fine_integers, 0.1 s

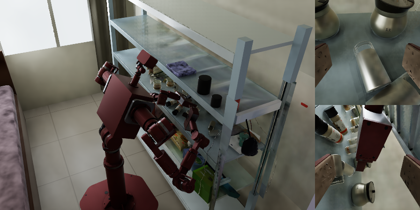R 533 -124 141, 45 89 -5, 31 -10 95, 63. L 658 1 87, 84 -10 -54, -12 -99 0, 68. Base. Camera -416 -1363 1245, 41 72 -56, 87 -49 0
53278,-12428,14076,8543,20390,20897,6310,65764,140,8675,27050,-1560,14760,6791,0,0,0

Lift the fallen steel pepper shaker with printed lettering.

53279,-12428,14077,8518,20404,20865,6388,66552,14,7223,27364,-1855,14110,6762,-6,1,3
